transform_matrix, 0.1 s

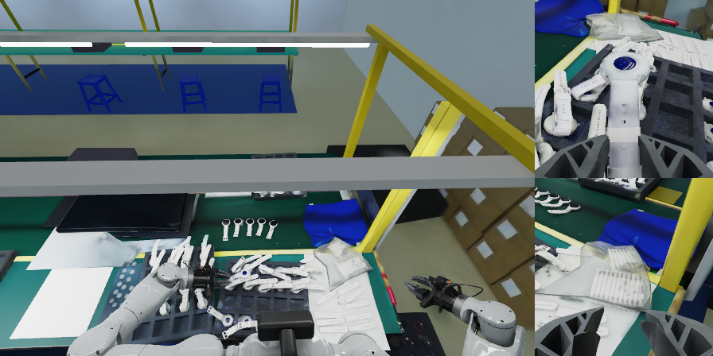R 257 -511 273, 72 39 -57, 49 -87 3, 32. L 341 192 133, 14 -88 -46, -96 -22 14, 19. Camera -82 51 1178, 71 -3 -71, -3 -100 1
right matrix: 0.486 0.490 0.723 0.257 0.304 -0.871 0.386 -0.511 0.819 0.032 -0.573 0.273; gripper: 0.032
left matrix: 0.228 -0.964 0.136 0.341 -0.425 -0.224 -0.877 0.192 0.876 0.142 -0.461 0.133; gripper: 0.019

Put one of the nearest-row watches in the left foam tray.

left matrix: 0.209 -0.965 0.158 0.298 -0.550 -0.249 -0.797 0.322 0.808 0.080 -0.583 0.127; gripper: 0.000
